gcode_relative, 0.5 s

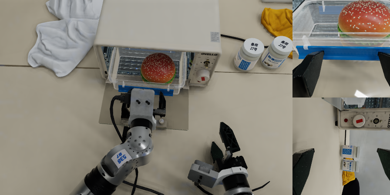R 289 -179 65, 96 15 -24, 24 -2 97, 81. L 397 -4 68, 94 -6 -32, -7 -100 -1, 70. Camera 92 -13 654, 45 1 -89, 3 -100 0

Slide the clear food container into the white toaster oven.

T1 G91 G1 X0.0 Y0.0 Z0.0 A0.0 B0.0 C0.0 S81.8
T2 G91 G1 X49.4 Y-2.1 Z-1.3 A0.0 B0.0 C0.0 S69.6
